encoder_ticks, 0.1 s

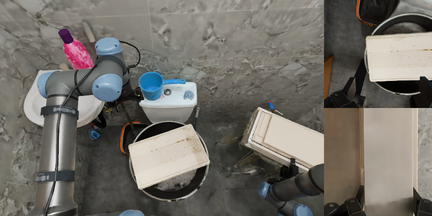R joints -123 -137 -141 -76 -108 90, 409 -634 601, 96 -26 11, -10 5 99, 62. L joints -80 -95 -74 -109 91 -11, 496 257 993, -14 -1 -99, 34 -94 -4, 88. Camera 146 58 1649, 48 7 -87, 7 -100 -4
649,485,448,1188,821,3070,62,1133,970,1201,811,3081,1921,88

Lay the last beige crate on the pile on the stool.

649,475,451,1193,821,3069,22,1133,970,1201,811,3081,1921,88
